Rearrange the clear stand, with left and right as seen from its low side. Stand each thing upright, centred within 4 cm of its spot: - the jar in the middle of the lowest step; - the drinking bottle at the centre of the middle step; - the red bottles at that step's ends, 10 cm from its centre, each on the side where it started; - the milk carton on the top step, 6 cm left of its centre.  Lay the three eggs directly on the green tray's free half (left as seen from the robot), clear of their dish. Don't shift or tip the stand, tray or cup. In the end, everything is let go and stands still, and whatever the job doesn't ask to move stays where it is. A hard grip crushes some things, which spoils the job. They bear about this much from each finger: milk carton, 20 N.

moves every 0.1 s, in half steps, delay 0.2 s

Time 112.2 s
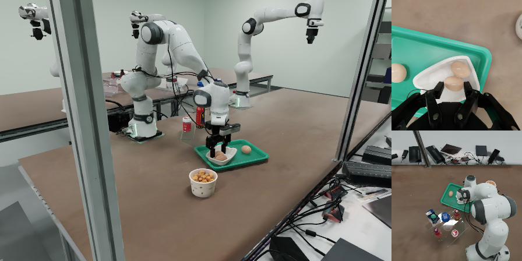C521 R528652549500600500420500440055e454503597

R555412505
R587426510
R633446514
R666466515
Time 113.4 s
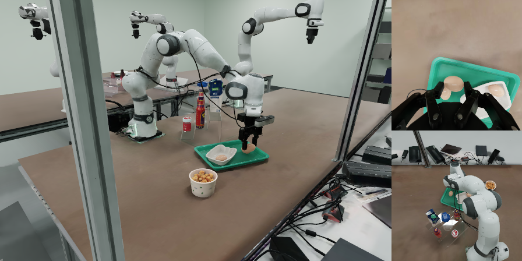C521 R569644552500600500420500440055e472517595

R521520494
R518512496
R518504496
R516502496
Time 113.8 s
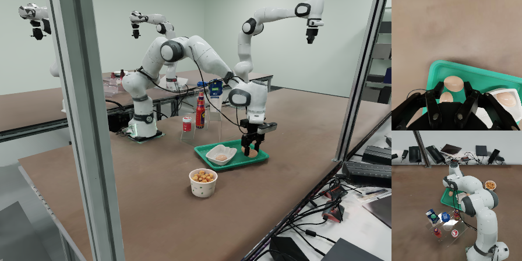C521 R571651551498600501420499440055e476523593

R516500496
R516500496
R516500496
R516502496
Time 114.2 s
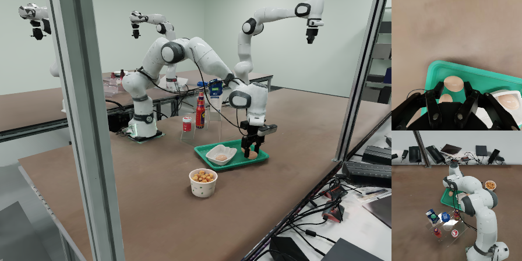C521 R571653551498600501420499440055e477525592

R509502497
R503502497
R503502497
R503502497
R503502497
R503502497
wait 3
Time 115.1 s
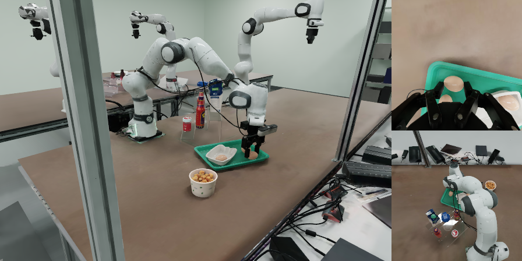C521 R571653550499600501420499441055e477525592

hold
R498502505
R498502505
R498502505
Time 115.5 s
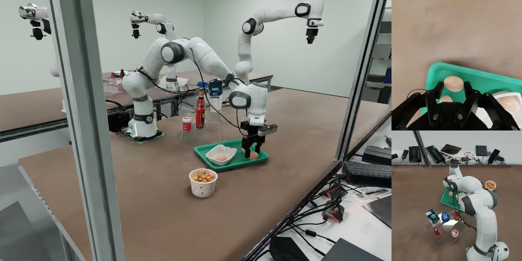C521 R572653550499600500419500441055e477525592

R498502505500498500514
R498500505500498500510
R498500505500498500510
R498500505500498500506
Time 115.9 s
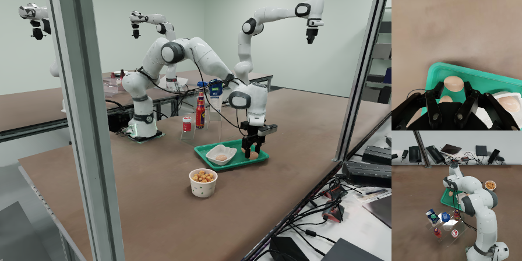C521 R572653550500600500419500441057e477525592

R501492502
R503488501
R504486500
R504486500
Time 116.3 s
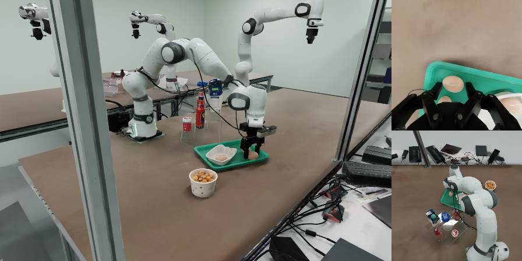C521 R571655551500600500420500441065e477525592

R504486500
R504486500
R504486500
R504476500
R502466499
R502442499
R497422499
R487410499501492502500
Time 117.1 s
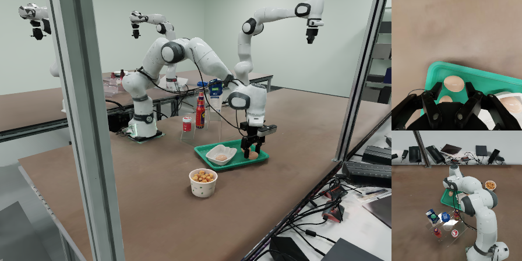C521 R572653551500600500420500440065e476524593

R477406500503484503500
R448416492504468505460
R420428485504454505460
R388442474506436504460
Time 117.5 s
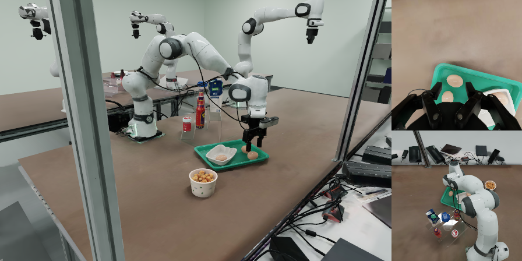C521 R573642549501600498422500437064e473519594

R365452469506424504460
R353458467504414505460
R349462467503408503461
R359472471503412501468
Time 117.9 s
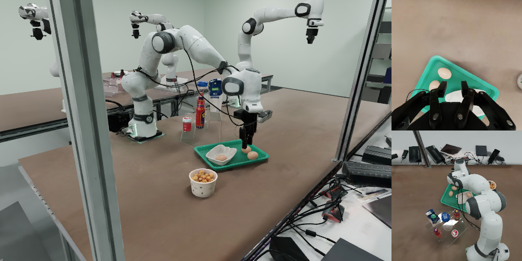C521 R560635542500600499445499417036e465512594

R369480474502418499475
R393498476502434499483
R414512476503446501490
R446532488502462499500
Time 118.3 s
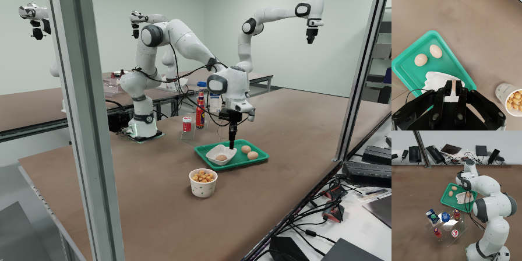C521 R540633535499600500483500401006e455506593

R471548496502472499500
R491546503501482497500
R501544504501488497500
R503528507500492496500
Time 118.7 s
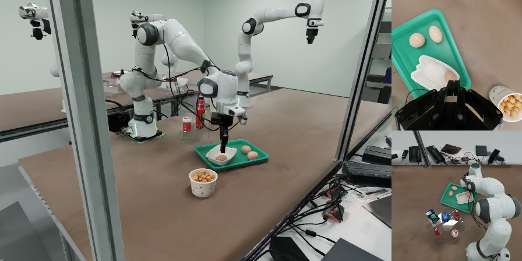C521 R531637532498600501501501400000e451504592

R502514512499494496500
R502502510499496496500
R503496507
R502492506
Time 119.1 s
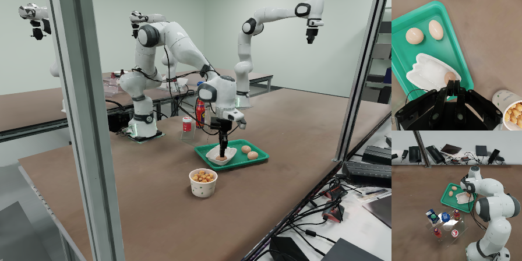C521 R531642533498600501504501400000e452506590

R501492504
R501492504
R501492504
R501492504
R501492504
R499492503
R496492501
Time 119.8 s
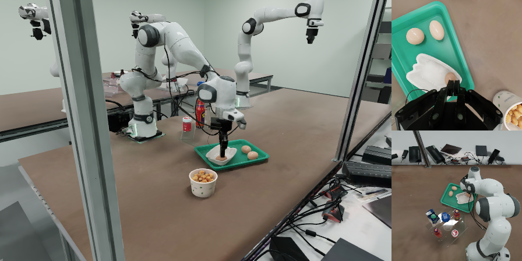C521 R531643533499600500505500400000e452506590

R496492500
R496494500
R496496500
R496496500
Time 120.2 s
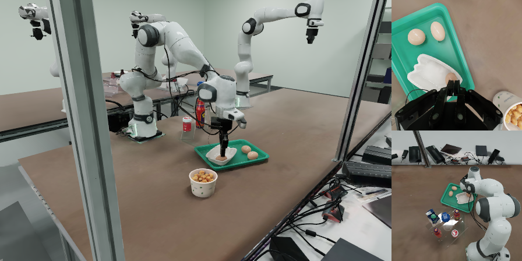C521 R532642534500600500505500400000e452505591

R496498500
R496496500
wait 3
R498504501
R498510501
R500516500
R500522500
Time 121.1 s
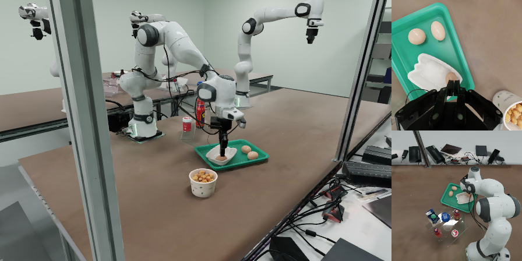C521 R531642534500600500505500400000e452505591

R501524497
R503526497
R503524503
R504520511
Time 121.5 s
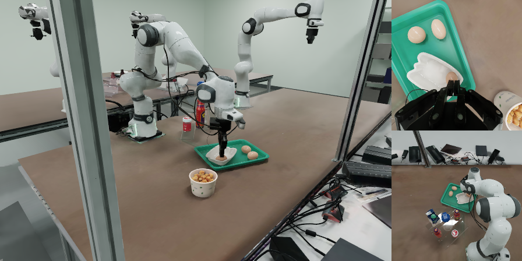C521 R531643535500600500506500400000e452505591

R503520525
R503518535
R498518548
R496518553
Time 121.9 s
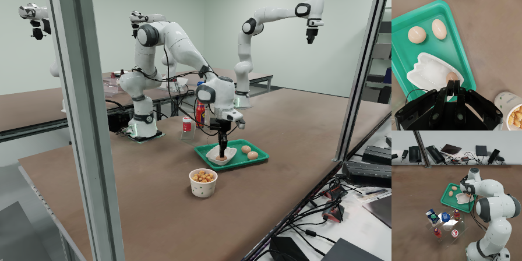C521 R531644535500600500506500400000e452505591

R495518555
R494514553
R493514550501506502500
R492516548501506502500
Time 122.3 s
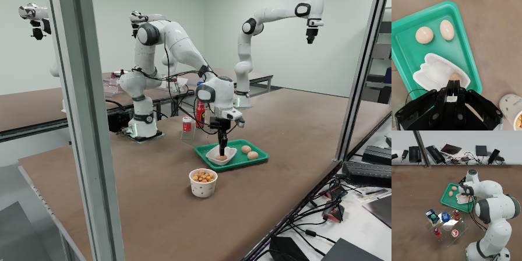C521 R531644541501600500508499400000e451504593

R492506537503506503540
R493498526503506503540
R495482510503502503540
R498466494503500501540
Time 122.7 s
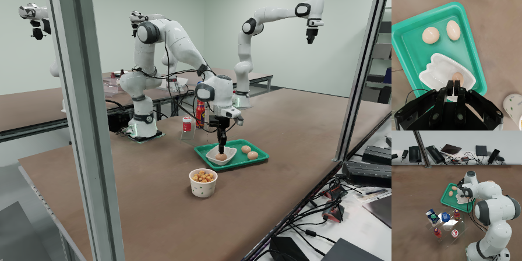C521 R531644546501600499509499400006e450502595

R499476485503494501540
R499492481503490503540
R500512487503488503534
R502528493506490504527
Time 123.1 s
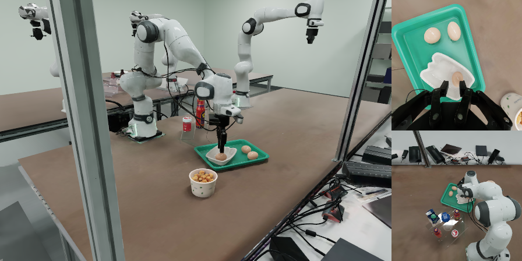C521 R530641545501600498511498401034e450501596

R505526496506494504520
R507522495503496503513
R510516492503498503506
R511510489
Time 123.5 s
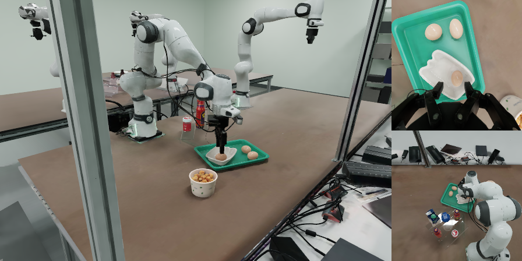C521 R529643545501600499515499401062e450501596

R513508489
R513508489
R513508489
R513508489
R513508489
R510508492
R506508493
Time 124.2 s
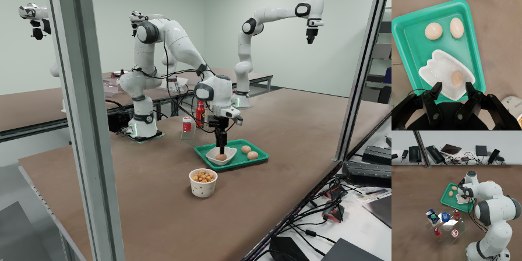C521 R530644544501600499516499401064e450502595

R501504497
hold
hold
hold
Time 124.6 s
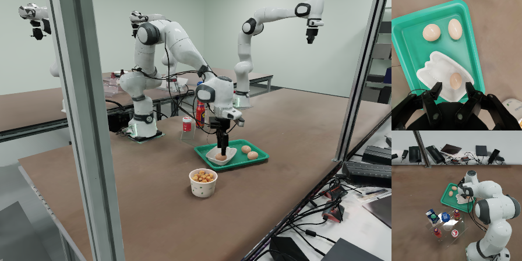C521 R531645544500600500516500401064e451503593

hold
hold
hold
hold
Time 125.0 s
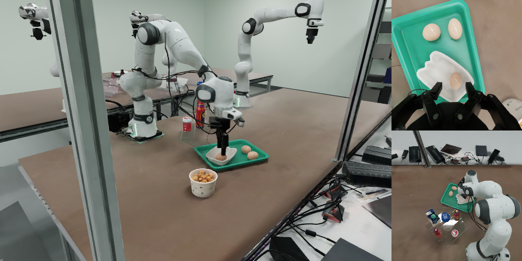C521 R531645544500600500516500401064e451503593

hold
hold
R504500499500496500487
R507502495500492500487
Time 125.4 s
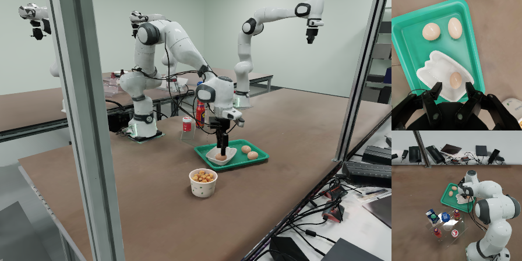C521 R531645543500600500516501401064e451503593

R507512495500490500489
R507522495500492500500
R506536498
R506544498
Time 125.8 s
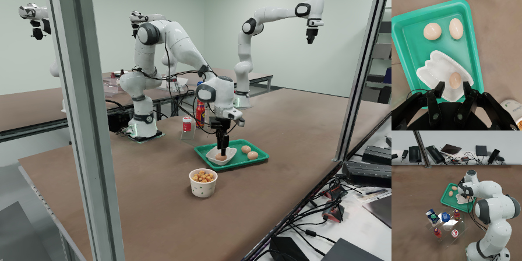C521 R531645543499600500519500402051e452504593

R507544497
R511542496
R512530498
R510518498498500494500
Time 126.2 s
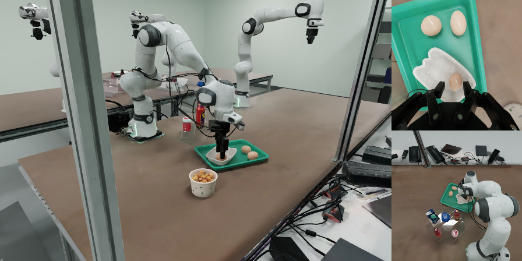C521 R530649543497600501521502402051e453506591

R510510498498502494500
R510506498498502494500
R508504499498502494500
R508504499498502494500
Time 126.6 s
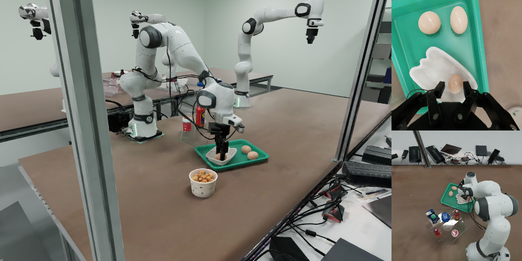C521 R530652544497600501522502402051e454507590

R508504499498502494500
R508504499498502494500
R508504499
R504506500
R501506502
R497506503
R497504503
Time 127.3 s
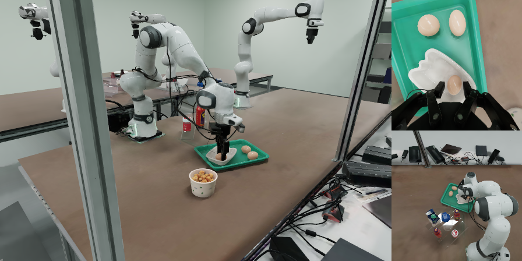C521 R531652543499600500522500402051e454507590

R497502503
R497502503
R497502503
R497500503
hold
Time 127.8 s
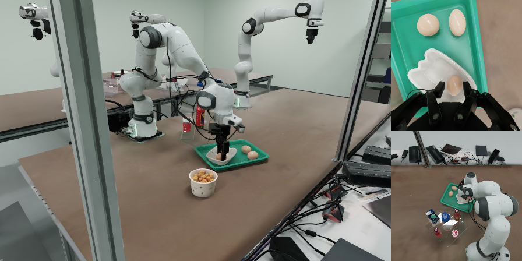C521 R531652543500600500522500402051e454507590

hold
hold
hold
R498498501500502500460
R498498501500502500460
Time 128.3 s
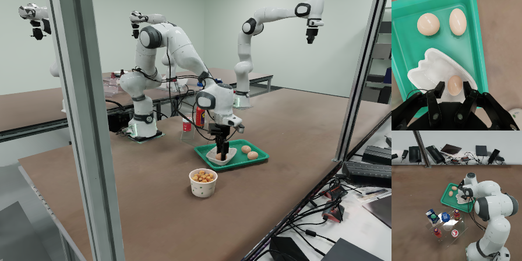C521 R531653543500600500522500402051e454507590

R500498500500502500460
R498498501500500500460
R498498501500500500460
R498498501500500500460
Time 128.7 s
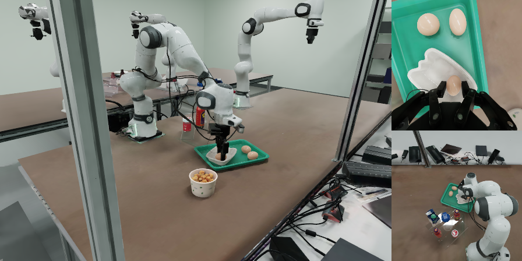C521 R531653543500600500521500402042e454507590

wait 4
R497488503
R493480505
R493456505
R494432507
R502420516501506502490
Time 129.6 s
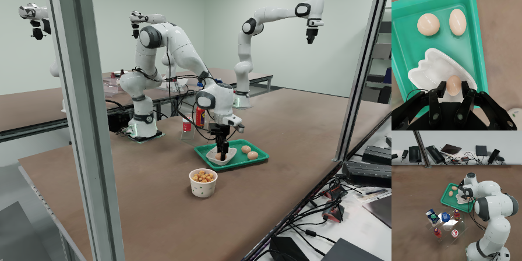C521 R531652543500600500521500402042e454506590

R507418530503510501490
R528428558503520503490
R546442583503528503490
R569460615503542503490
